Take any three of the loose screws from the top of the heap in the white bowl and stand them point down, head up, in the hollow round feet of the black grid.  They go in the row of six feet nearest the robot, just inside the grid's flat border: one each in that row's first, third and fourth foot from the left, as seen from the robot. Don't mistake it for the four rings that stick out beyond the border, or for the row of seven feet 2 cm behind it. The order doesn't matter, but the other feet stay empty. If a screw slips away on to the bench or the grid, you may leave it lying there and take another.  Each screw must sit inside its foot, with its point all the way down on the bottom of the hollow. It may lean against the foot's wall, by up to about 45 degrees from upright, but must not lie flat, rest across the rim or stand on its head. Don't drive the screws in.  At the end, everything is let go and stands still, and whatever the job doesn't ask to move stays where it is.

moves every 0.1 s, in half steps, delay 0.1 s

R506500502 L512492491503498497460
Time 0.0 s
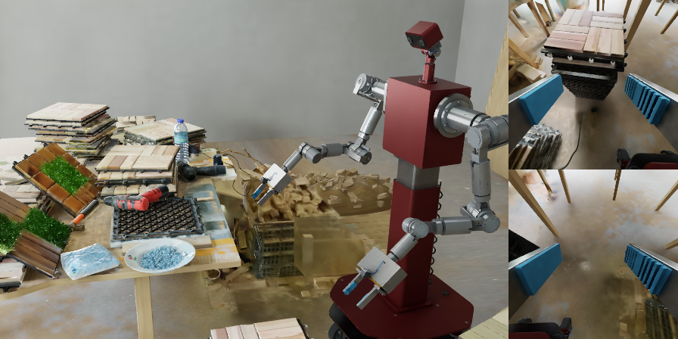C520 R503737801433570476468502595075e613694846 L578746625430566473464499593074e694697664 E500534

R514498497 L526482482505494493460
R523496500e505498534 L550464469509488486460
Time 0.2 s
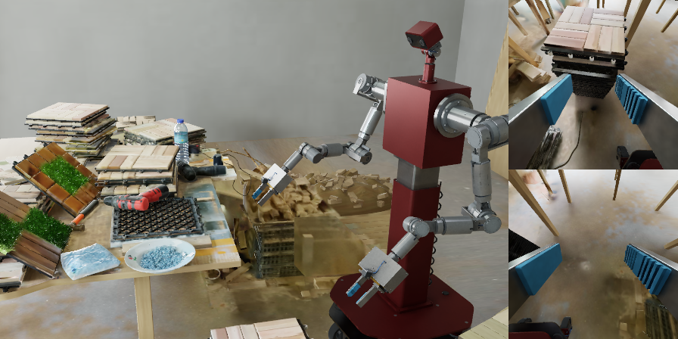C520 R504737801432570476468502595074e613694847 L580746624432568473463499593045e694696662 E500534

R533496503e509496546 L569450457514484480472
R539496510 L586438444520480475489
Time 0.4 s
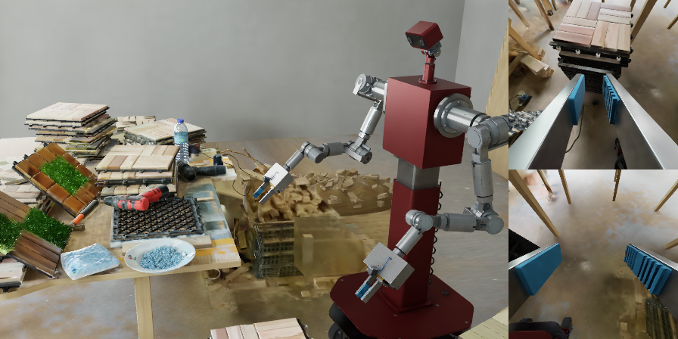C520 R506736802432569476468502595074e614694851 L586742620437573473458497591018e695696658 E500534

R545494510 L597430438521478472500
R548494509 L601424435522478470500
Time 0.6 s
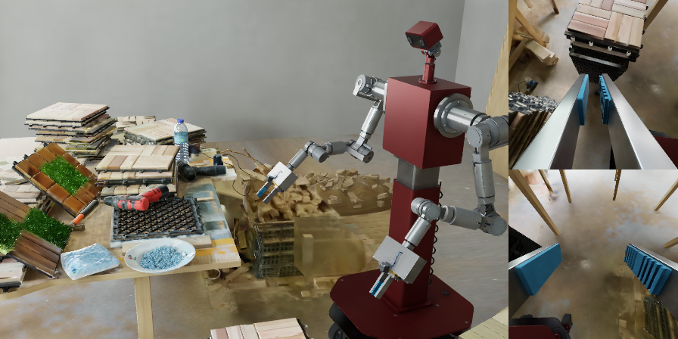C520 R510736803432569476468502595074e617694854 L596735614448582475451495587012e694694651 E500534

R548494509e523494542 L601422433521478472500
R545494510e521492546 L599422434521478472500
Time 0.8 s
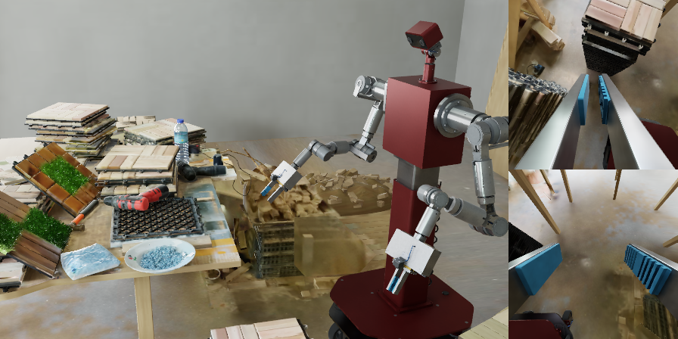C520 R515735804432569476468502595074e620694857 L607727607460589479444495583011e690690642 E500534

R545496512 L599424434521476472500
R545494510 L599420434519476471500e453442430
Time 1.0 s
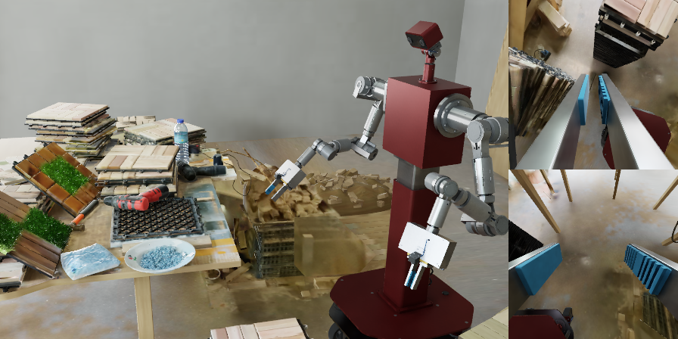C520 R520734806432570476468502595074e622693862 L618718600472595483437495577011e686685633 E500534

R547494511 L599422438521476472500e459434432
R543496510 L589430443520478475500
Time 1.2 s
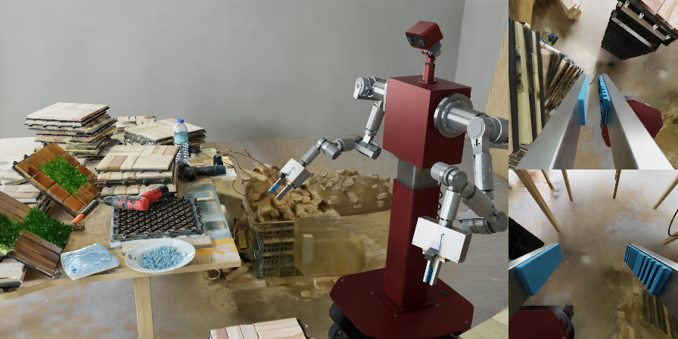C520 R524733807432570475467502594074e626693864 L630710593485598489430497571011e681678626 E500534

R538496507 L576440449516482478500
R526498503e515494518 L552458464510486484500
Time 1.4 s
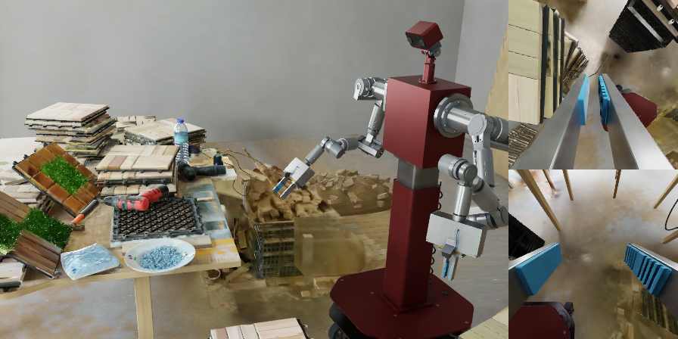C520 R529733808433570475467502594074e630692866 L639703588494600496424499565011e679671619 E500534

R517498500e508494514 L531474479505492491500
R509498499 L516488491e512484485
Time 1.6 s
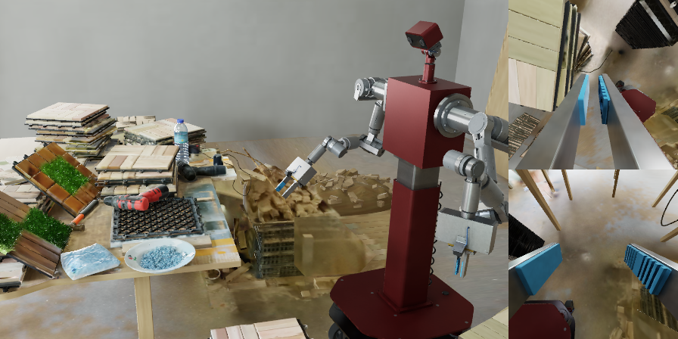C520 R530732810432570476468502595074e631692868 L644699584500600499422500562011e679666615 E500534

R506500496 L503496497e514494492
R503502497 L503500499
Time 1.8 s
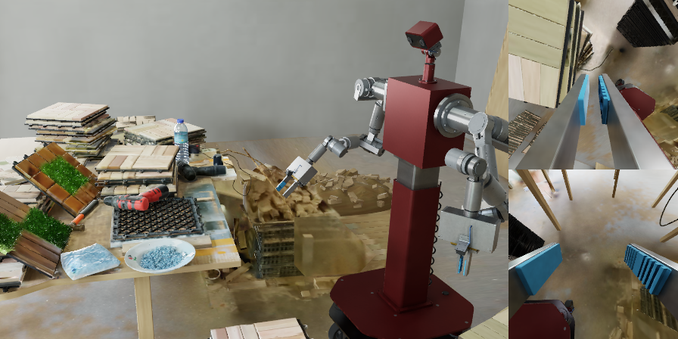C520 R531732810432570476468502595074e632692868 L645698584500600500422500562011e679664613 E500534

R502500494
R502500494
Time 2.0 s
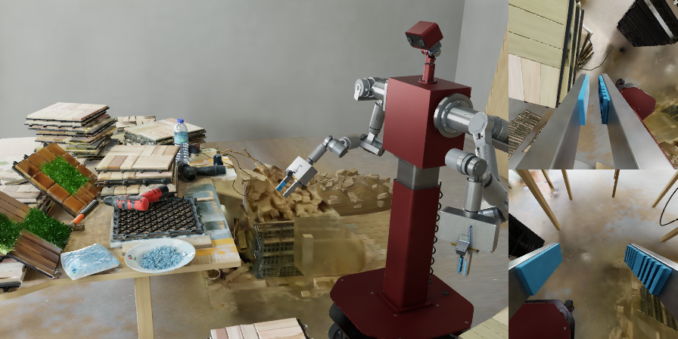C520 R531732810432570476468502595074e632692868 L645698584501600500422500562011e680664613 E500534

R504500495
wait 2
B505499495
B510499489
B514498485
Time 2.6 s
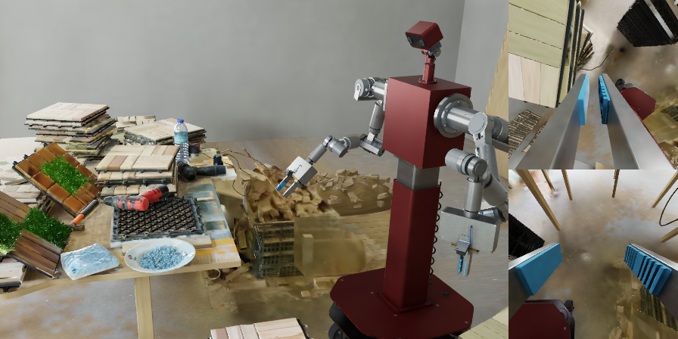C520 R531732810432570476468502595074e632692868 L645698584501600500421500562011e679664613 E500534

B517498483
B518498482
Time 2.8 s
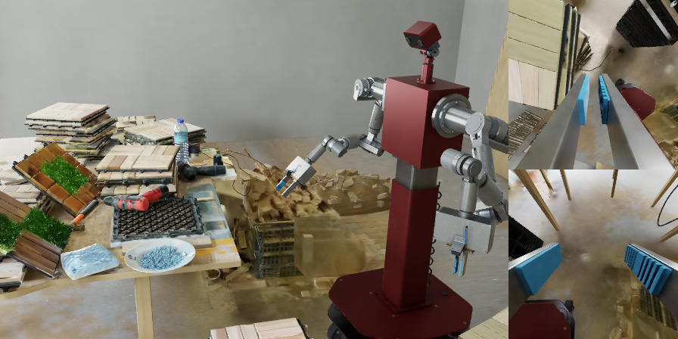C520 R529732812432570477469502595074e631692868 L640698583501600500422500563011e676664612 E500534

B518498482
B518498482
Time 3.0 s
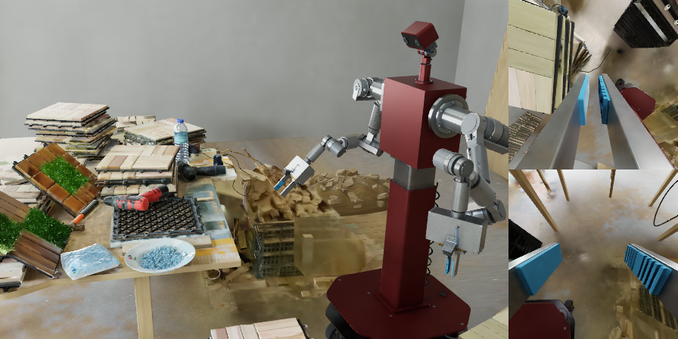C520 R528732813432570478471502596074e631692868 L635698583501600500423500564011e671664611 E500534

B518498481
B518498482
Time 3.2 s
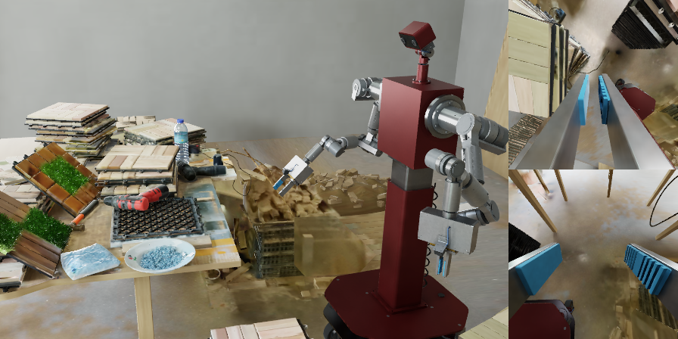C520 R527732815431570479473502596074e630692868 L629698583501600500425500566011e666664610 E500534

B518498482
B518497482
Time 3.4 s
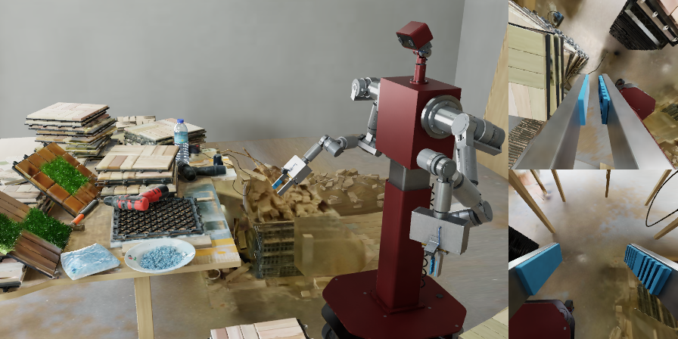C520 R525732817431570481475502597074e630692867 L623698583501600500426500567011e660664610 E500534

B518497482
B518497481
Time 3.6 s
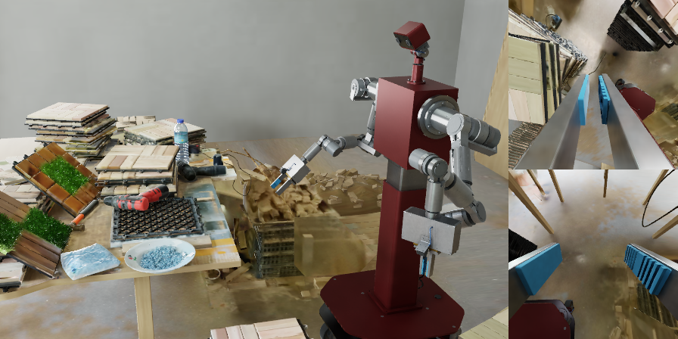C520 R524732819431570482476502597074e630692867 L618698583501600500427500568011e655664609 E500534

B518498481
B518498481
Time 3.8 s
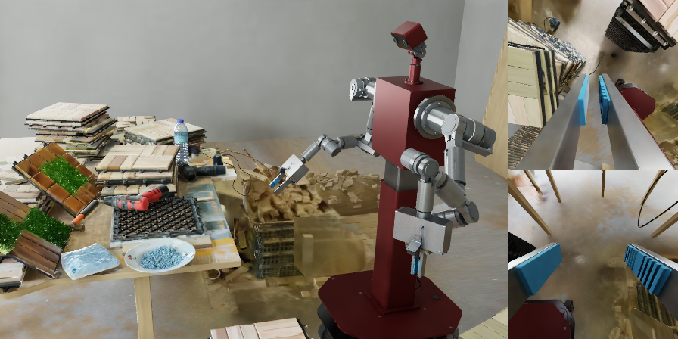C520 R523732821430570483478502598074e629692867 L612698583501600500428500570011e650664609 E500534

B518498482
B518498482
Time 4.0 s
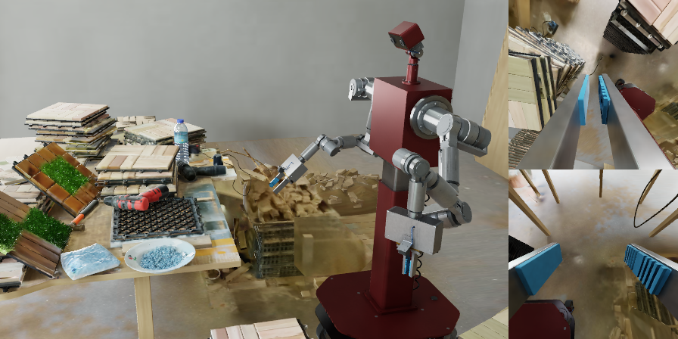C520 R522732822430570485480502598074e629692867 L606698583501600500430500571011e645664608 E500534

B518498482
B518498482
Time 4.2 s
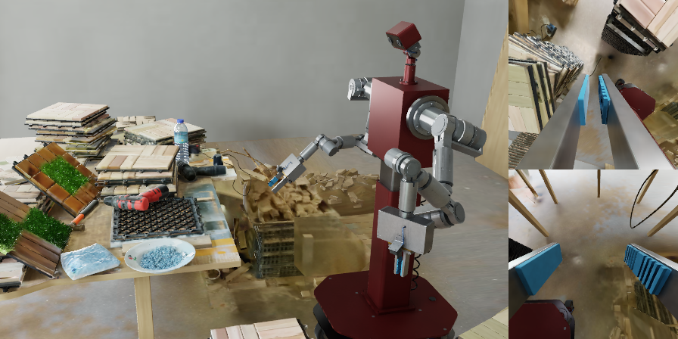C520 R520732824430570486482502598074e629692867 L601698584501600500431500572011e640664608 E500534

B518498482
B518498481
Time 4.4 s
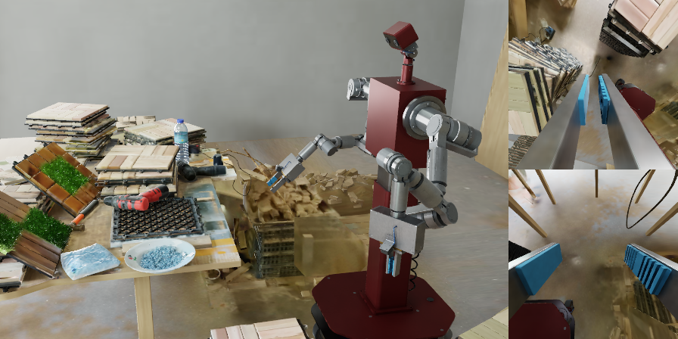C520 R519732826429570487484502599074e628692867 L595698584501600500432500574011e634664607 E500534

B518497482
B518497481
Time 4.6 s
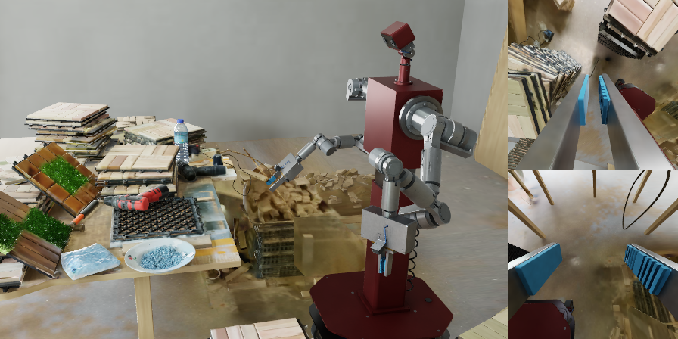C520 R518732828429570489486502599074e628692867 L589698585501600500434500575011e629664607 E500534

B518497481
B518498482
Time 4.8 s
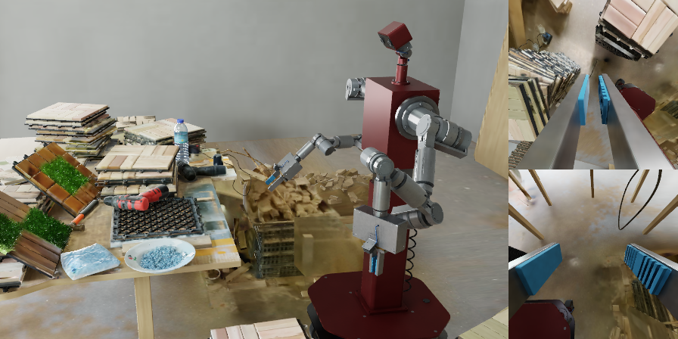C520 R517732830429570490487502599074e627692867 L584698585501600500435500576011e624664607 E500534

B518498482
B518498482
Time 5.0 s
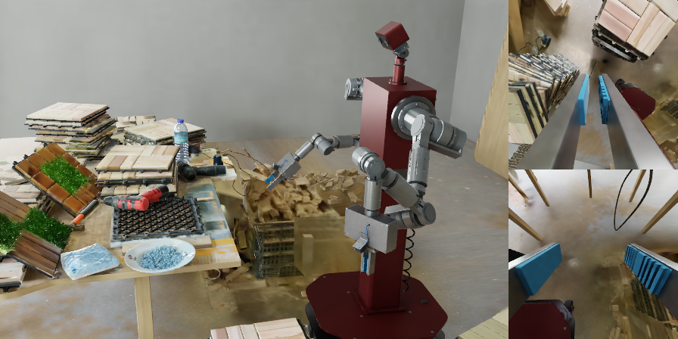C520 R516732832429570491489502599074e627692867 L578698586501600500437500577011e619664607 E500534

B518498482
B518498481
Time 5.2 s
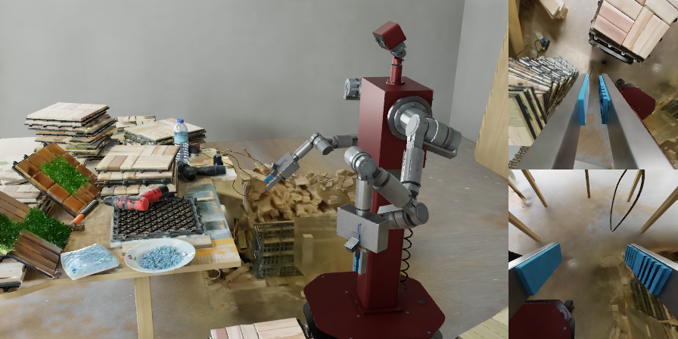C520 R515732834429570492491502600074e627692867 L573698587501600500438500578011e614664607 E500534

B518498481
B518498481
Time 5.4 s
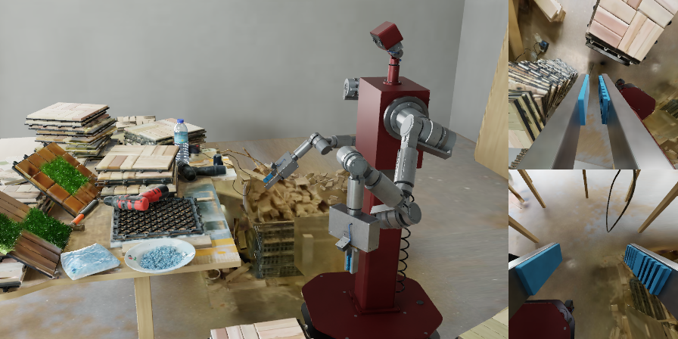C520 R514732836429570494493502600074e626692867 L567698588501600500439500580011e608664608 E500534

B518498482
B518498482
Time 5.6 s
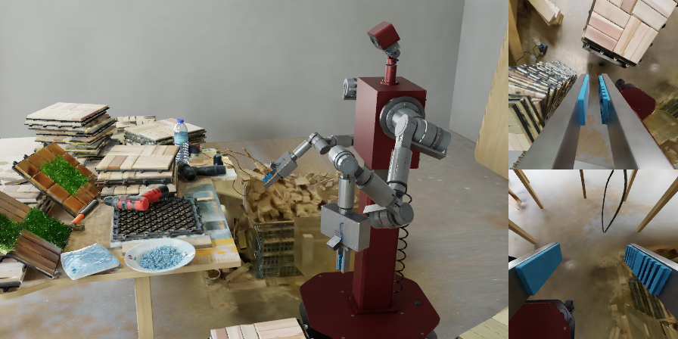C520 R513732838428570495495502600074e626692866 L561698589501600500441500581011e603664608 E500534

B518498482
B518498482
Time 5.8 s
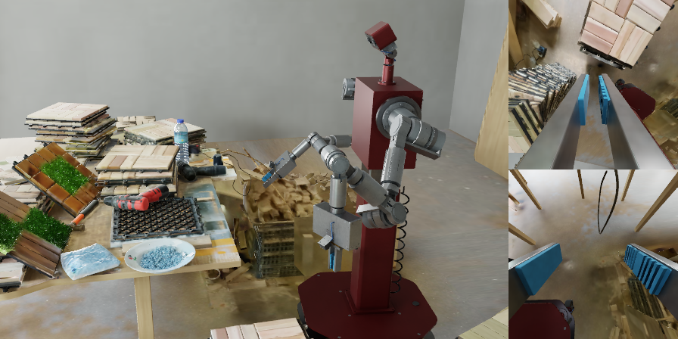C520 R512732840428570497497502600074e625692866 L556698590501600500442500582011e598664608 E500534

B518497482
B518497482
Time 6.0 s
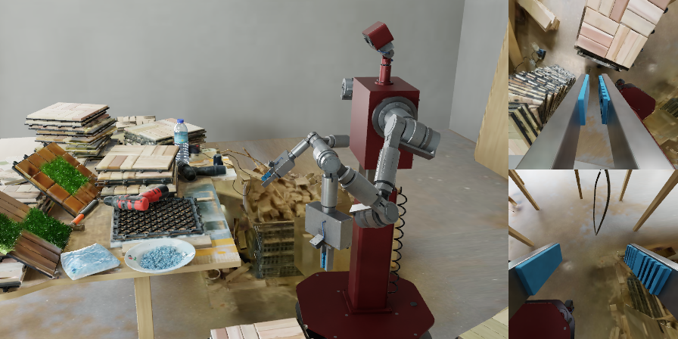C520 R511732842428570498499502600074e625692866 L550698592501600500444500583011e593664609 E500534

B518497482
B518498481
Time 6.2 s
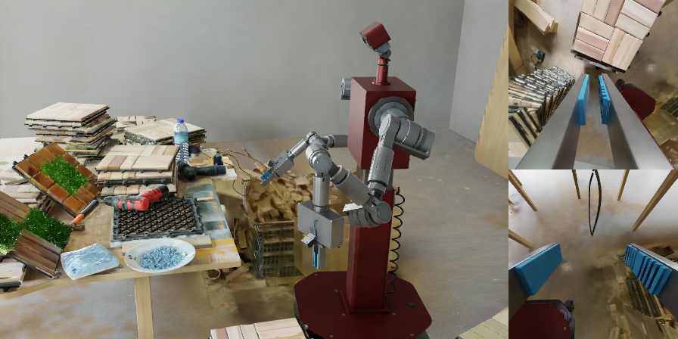C520 R510732844428570499500502600074e625692866 L545698593501600500446500584011e588664610 E500534

B518498481
B518498482
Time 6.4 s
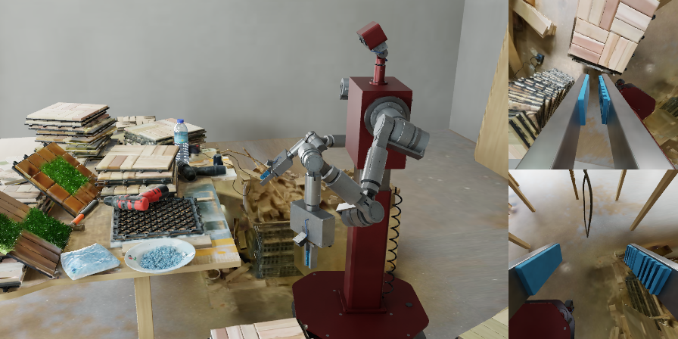C520 R510732847428570500502502600074e624692867 L539698595501600500447500585011e582664610 E500534

B518498482
B518498482
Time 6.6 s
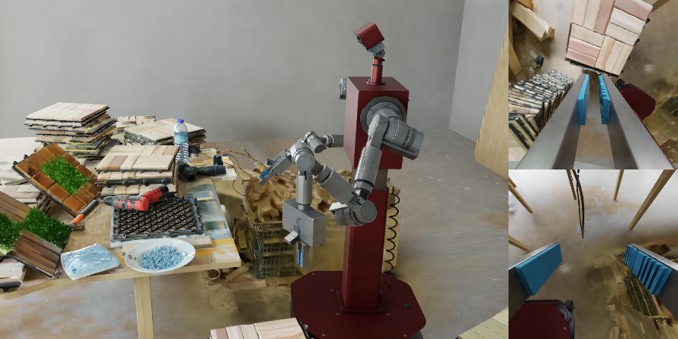C520 R509732849428570502504502600074e624692866 L534698596501600500449500586011e577664611 E500534

B518498482
B518498481
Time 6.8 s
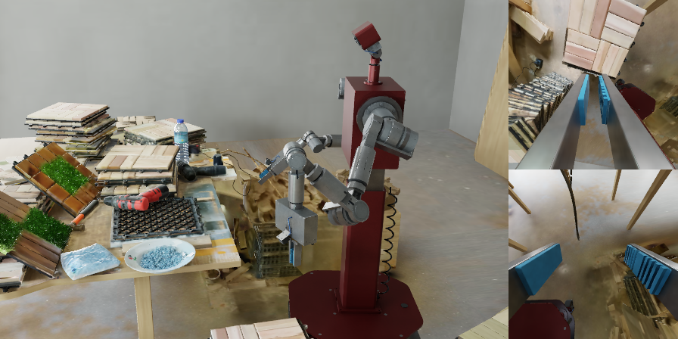C520 R508732851428570503506502600074e623692866 L529698598501600500450500587011e572664612 E500534

B518498481
B518498481
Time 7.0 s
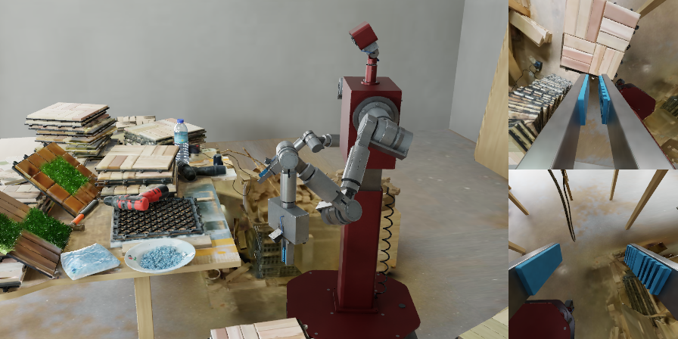C520 R508732853428570504508502600074e623692866 L523698600501600500452500588011e567664613 E500534

B518498482
B518498482
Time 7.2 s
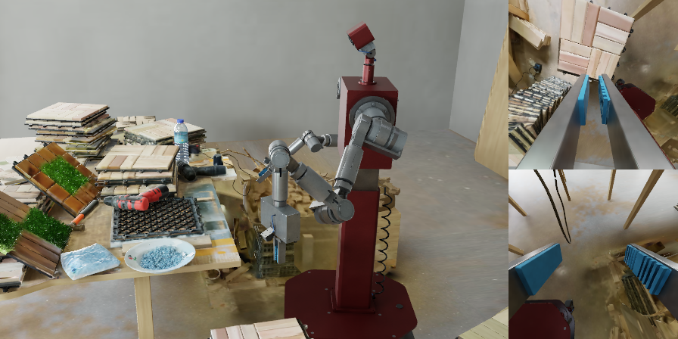C520 R507732855428570506510502600074e623692866 L518698602501600500454500589011e562664614 E500534

B518498482
B518498482
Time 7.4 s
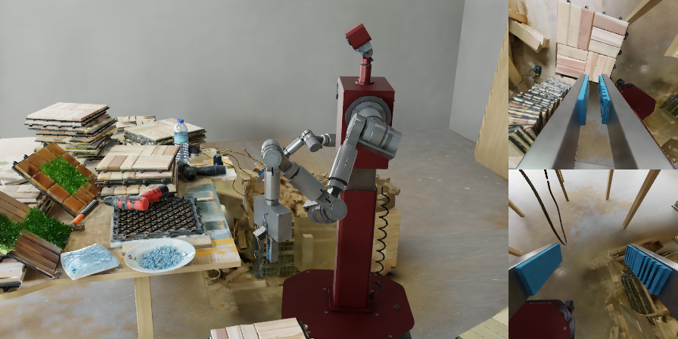C520 R506732857429570507512502599074e622692866 L513698604501600500455500589011e557664615 E500534

B518498482
B518498481
